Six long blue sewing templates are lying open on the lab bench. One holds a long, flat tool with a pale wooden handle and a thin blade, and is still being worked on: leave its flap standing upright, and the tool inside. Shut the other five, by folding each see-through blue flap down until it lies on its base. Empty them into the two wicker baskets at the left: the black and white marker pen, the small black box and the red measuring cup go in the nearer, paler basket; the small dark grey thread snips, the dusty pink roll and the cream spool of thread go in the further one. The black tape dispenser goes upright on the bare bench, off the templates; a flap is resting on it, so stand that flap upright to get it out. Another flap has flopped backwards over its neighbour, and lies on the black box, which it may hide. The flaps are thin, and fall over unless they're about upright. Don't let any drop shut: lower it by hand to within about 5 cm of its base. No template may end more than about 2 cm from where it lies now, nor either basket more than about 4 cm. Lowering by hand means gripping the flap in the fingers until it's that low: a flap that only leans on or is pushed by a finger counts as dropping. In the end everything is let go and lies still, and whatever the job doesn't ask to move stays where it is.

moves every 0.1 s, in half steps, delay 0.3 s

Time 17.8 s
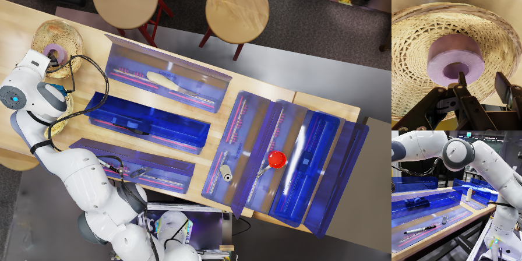C599 R356757284478588542403483484041e438687160

R561476415497516498500
R560480412497518498500
R559480409498518499500
R561476401498522499500
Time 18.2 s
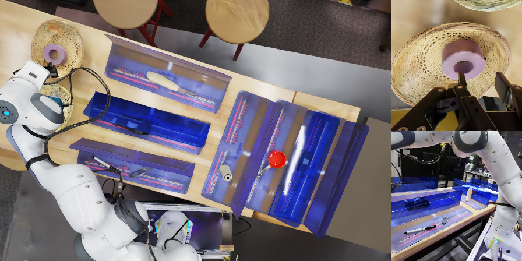C599 R363749274484589542401485495041e442672153

R550478418500516500500
R550476413500518500500
R554476411500518500500
R558476404500522500500
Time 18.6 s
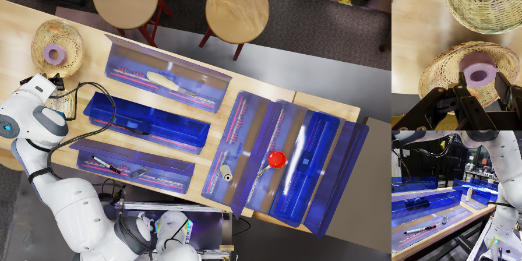C599 R371746264490590541401486506041e446660144

R545480418499516502500
R547480414499516502500
R552480410499518502500
R556480403500520500500
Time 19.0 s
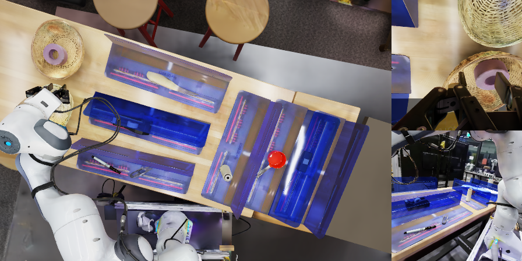C599 R377744255495591541402487516041e448653137

R545482418500516500500
R548480412498516499505
R552478410498518499505
R559478402497522498500
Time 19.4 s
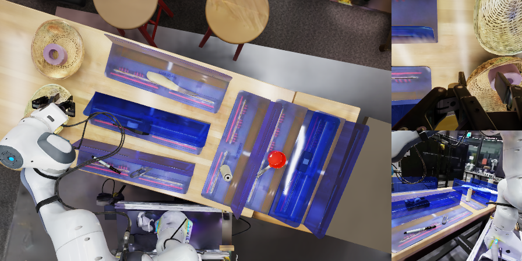C599 R383741246498591541404487525041e452647129

R548480417497516498500
R548478412497516498500
R551478412498518499500
R556478403498522499500
